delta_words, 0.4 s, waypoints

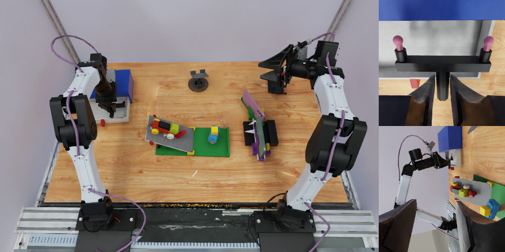R 237 669 635, -80 27 54, 27 96 -7, 50. L -340 886 635, 0 98 21, 100 -1 5, 16. Camera 958, -2 85 52, 100 2 0

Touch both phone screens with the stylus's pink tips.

R left 1 tipaway 0 close 1 L left 1 up 22 near 2 tipaway 2 tipleft 1 close 16
